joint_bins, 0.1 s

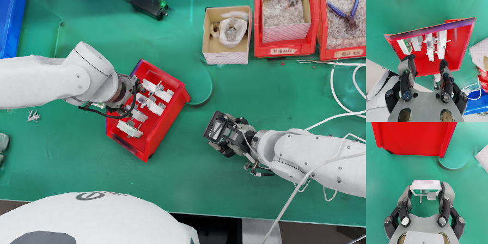R joints -14 -30 -37 -108 -35 1 -10, 300 -99 49, 31 77 -56, 91 -41 -5, 71. L joints -8 -57 21 -107 -138 47 53, 368 112 149, 12 1 -99, 76 -65 8, 58. Camera 151 -200 850, 21 24 -95, 5 -97 -23

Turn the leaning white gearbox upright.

120 126 132 140 118 122 109 63 121 131 136 132 156 139 93 160
